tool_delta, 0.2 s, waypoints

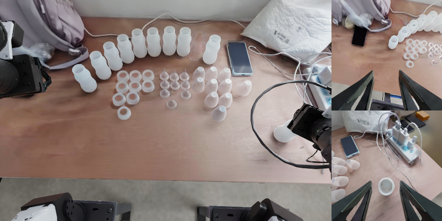R 360 430 183, 35 70 62, 86 1 -51, 59. L -291 335 233, -9 86 49, 98 0 18, 52. Camera 564, 0 90 43, 100 1 0

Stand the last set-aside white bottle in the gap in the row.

R494500506500497500501 L500500500500500500501
